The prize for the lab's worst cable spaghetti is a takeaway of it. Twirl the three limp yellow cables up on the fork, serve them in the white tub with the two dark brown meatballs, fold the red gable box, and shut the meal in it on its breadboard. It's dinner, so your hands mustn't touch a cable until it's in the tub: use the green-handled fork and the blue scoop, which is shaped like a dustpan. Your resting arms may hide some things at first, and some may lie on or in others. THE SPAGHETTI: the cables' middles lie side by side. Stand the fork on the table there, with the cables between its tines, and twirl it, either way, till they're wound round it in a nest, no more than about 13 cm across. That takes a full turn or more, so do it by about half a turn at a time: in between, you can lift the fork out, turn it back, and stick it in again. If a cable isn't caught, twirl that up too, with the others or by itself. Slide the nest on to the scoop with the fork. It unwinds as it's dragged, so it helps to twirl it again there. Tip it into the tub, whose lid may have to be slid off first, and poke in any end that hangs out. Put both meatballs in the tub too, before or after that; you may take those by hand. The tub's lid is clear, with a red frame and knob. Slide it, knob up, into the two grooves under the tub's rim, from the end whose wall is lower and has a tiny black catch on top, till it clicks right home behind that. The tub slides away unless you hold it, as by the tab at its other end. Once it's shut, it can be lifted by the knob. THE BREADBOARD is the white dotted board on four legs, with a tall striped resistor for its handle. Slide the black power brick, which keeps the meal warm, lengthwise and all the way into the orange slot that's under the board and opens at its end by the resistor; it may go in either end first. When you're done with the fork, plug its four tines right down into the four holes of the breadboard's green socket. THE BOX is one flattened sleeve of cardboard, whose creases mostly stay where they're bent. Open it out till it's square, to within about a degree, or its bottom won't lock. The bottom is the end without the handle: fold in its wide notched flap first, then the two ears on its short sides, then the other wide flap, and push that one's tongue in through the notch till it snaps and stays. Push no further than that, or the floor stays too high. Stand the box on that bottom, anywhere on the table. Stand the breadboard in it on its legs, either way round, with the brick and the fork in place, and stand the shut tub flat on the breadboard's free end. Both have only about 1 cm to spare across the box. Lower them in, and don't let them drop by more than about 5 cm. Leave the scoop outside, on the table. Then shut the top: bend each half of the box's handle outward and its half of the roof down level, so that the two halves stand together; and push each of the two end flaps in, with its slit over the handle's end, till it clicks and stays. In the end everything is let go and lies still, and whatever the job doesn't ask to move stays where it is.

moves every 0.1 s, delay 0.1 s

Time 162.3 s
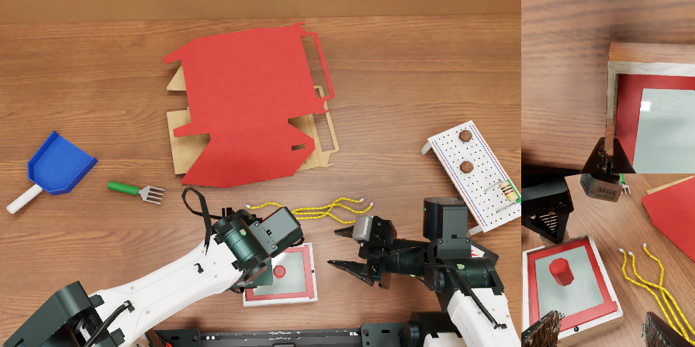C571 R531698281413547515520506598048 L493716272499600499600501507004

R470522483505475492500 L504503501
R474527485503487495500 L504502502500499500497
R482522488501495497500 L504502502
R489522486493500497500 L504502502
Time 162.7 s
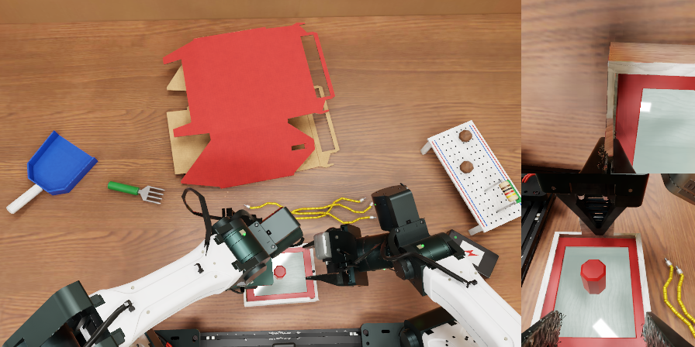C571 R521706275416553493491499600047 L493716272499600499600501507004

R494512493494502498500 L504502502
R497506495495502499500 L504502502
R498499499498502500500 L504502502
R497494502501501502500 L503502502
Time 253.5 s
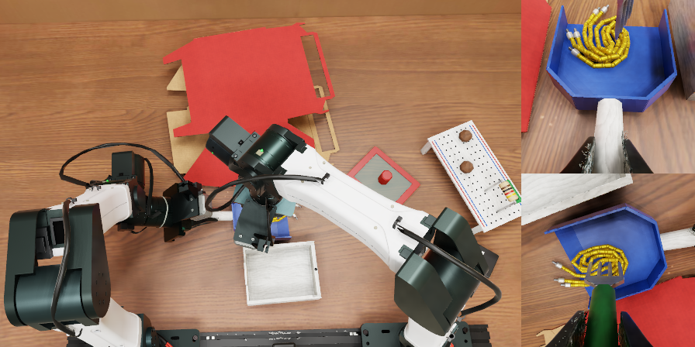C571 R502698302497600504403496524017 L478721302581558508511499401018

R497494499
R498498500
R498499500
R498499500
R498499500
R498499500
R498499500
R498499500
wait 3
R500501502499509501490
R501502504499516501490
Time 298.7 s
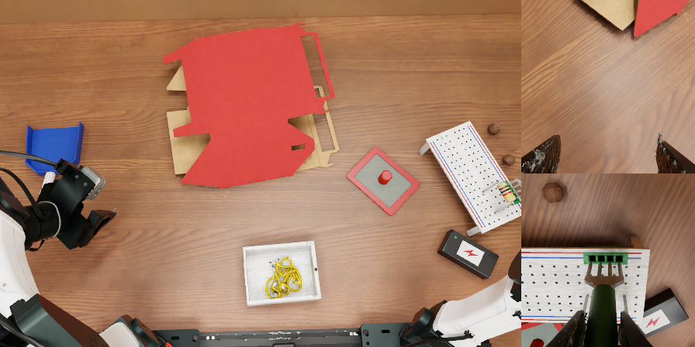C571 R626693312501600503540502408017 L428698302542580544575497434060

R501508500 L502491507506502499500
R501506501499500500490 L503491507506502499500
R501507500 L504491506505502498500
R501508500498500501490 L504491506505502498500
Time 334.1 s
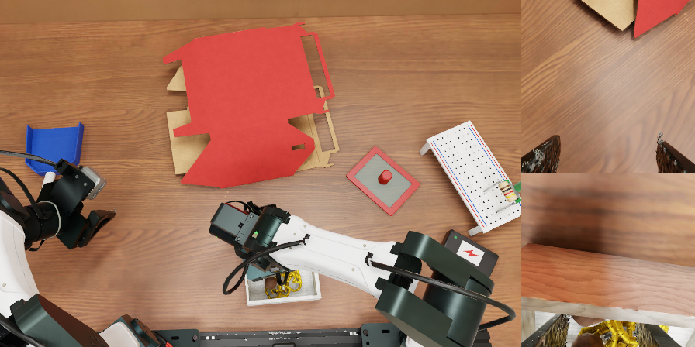C571 R506722278501600499597499525038 L428698302542579544575497434060

R492444507503499505500 L504492506505502498500
R494431510504498505500 L504492506505502498500
R517446519509495506500 L504492506505502498500
R538466528514491507500 L503492506505501498500
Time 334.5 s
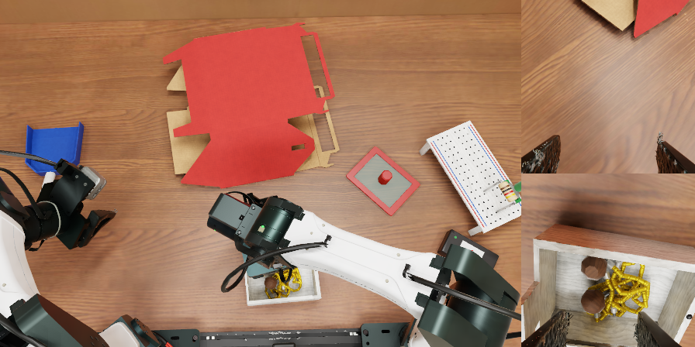C571 R506706279498600501596501526038 L428698302542579544575497434060

R559486536517488505500 L503492506505501498500
R565498538518485504500 L504492506505502498500
R564503537518482504500 L504492506505502498500
R562503534518479504500 L504492506505502498500
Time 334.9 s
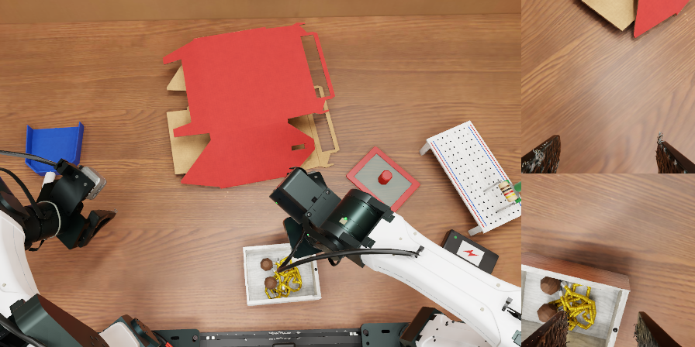C571 R524700291486597520594507532038 L428698302542579544575497434060

R560503532517477504506 L503492506505501498500
R557503529517475505506 L503492506505501498500
R553506528515473506500 L504492506505502498500
R549509527514471507500 L504492506505502498500
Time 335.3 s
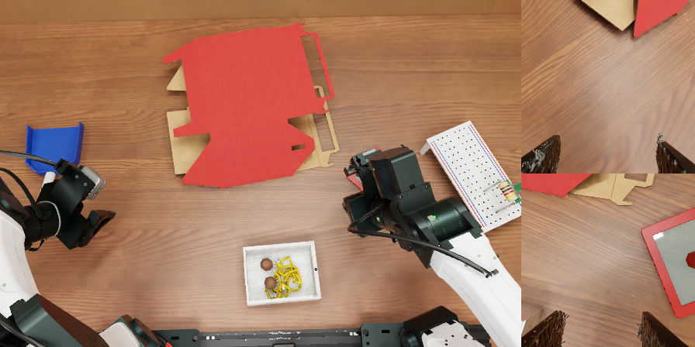C571 R548700305478589540591504541043 L428698302542579544575497434060

R546502531517469508500 L516495499505505496500
R544496535520469509500 L527497492505509494500
R530506528519472510500 L545499482506515492500
R519514523518475510500 L558499475508520491500
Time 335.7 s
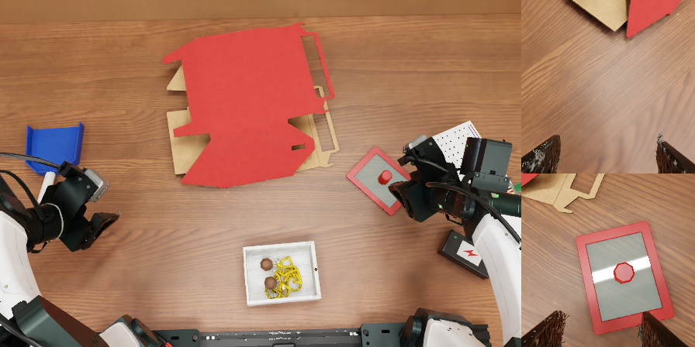C571 R570703316465581547583503556043 L432699299545579542572495431060

R503524511512481508500 L564497472510524490500
R495531504507486507500 L566497472511525490500
R490529498503491506500 L567498472511525489500
R492526496499495506500 L567498471510525488500
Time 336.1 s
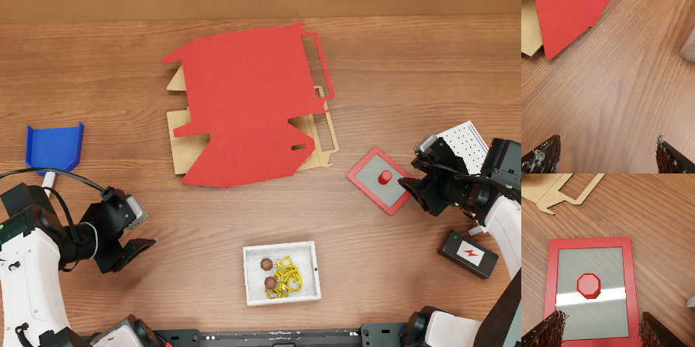C571 R574711321455573551573498568043 L451701289560574531553492416060

R494515496499497505500 L567498469509524487500
R495508497499498505500 L566498468508523487500
R494505498499498505500 L563497470506521487500
R494504499499499505500 L559497470503518486500
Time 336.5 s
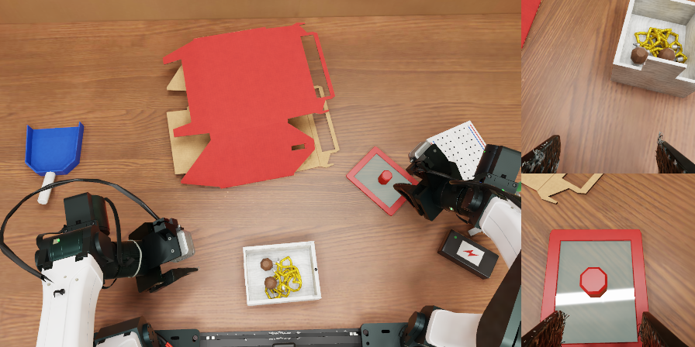C571 R573715320453573550572498570043 L472702279572567517525497403060

R494504498498499505500 L545506475498512487500
R494504498498499506500 L532515478494506489500
R494504498498499505500 L518518484492502492500
R494504498498499505500 L511516487491501494500
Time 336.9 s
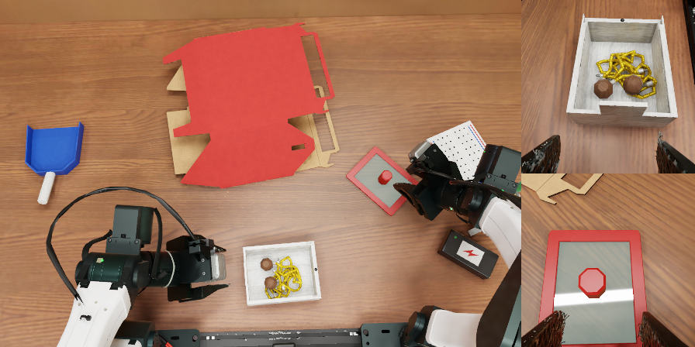C571 R573715320454573550572497570043 L485706273578562508510501400060

R494504498498499505500 L507508492494501495500
R495504498498499505500 L506502493496501495500
R495504498498499505500 L506494498501502495500
R495503498498499505500 L506489502505502495500
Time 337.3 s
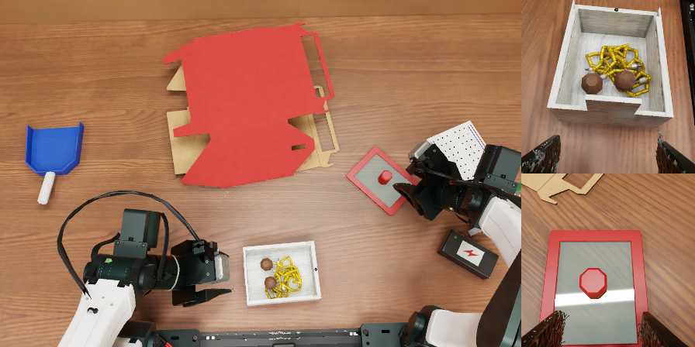C571 R573715320453573550572498570043 L486710272578562505511495401060

R496503498498499505500 L506489502505502495500
R496503498498499504500 L506490502505502495500
R496502499499499504500 L506492501503502495500
R496502499499499504500 L506492500503502495500
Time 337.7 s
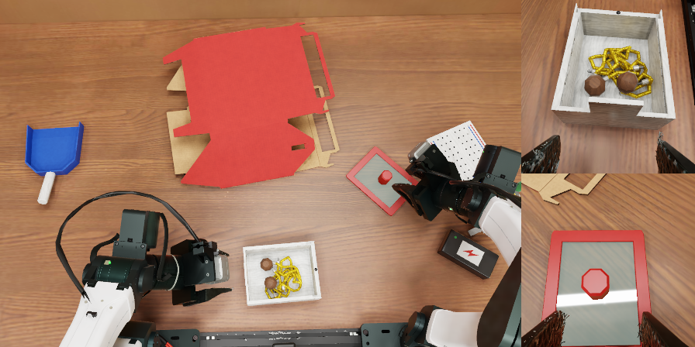C571 R573716320452572550571499570043 L486710272579561507511497401060

R496502499499499504500 L506492500502502495500
R496502499499499504500 L506493500502502495500
R496502499499499503500 L506493500502502495500
R496502499499499503500 L506493499502503495500
R497502499499499503500 L506493499502503495500
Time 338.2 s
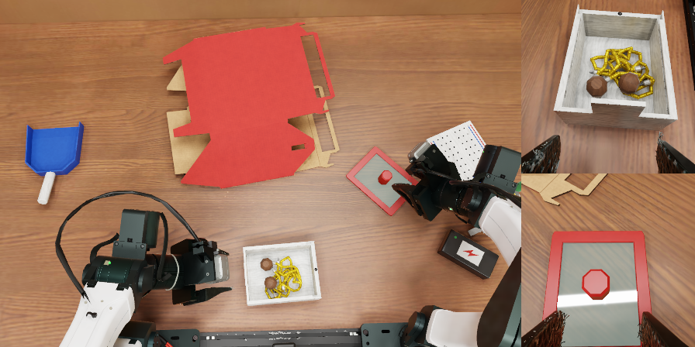C571 R573716320452572550571499570043 L486709273579561508511498401060

R497502499499499503500 L506493499502503495500
R497502499499499503500 L506493499502502495500
R497502499499499503500 L506493499502502495500
R497502499499499503500 L506493499502503495500
R492511501497499504500 L506493499502503495500
R487519504497498504500 L506493499502503495500
R485522506497499503500 L506492499502503495500
R483522505497499503500 L506492499502502495500
R486519505497500503500 L505493500502502496500
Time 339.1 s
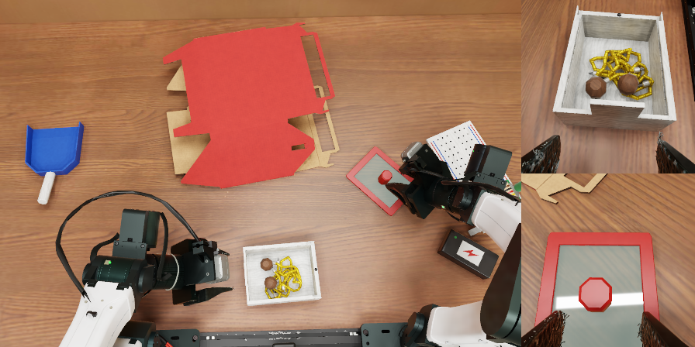C571 R570721322450571549570500572043 L486709272579561507511497401060

R488517505496501502500 L504494500502502496500
R490515504496502501500 L504494500502502496500
R491514504497502501500 L504494500502502496500
R495511501497502500500 L504495500502502497500
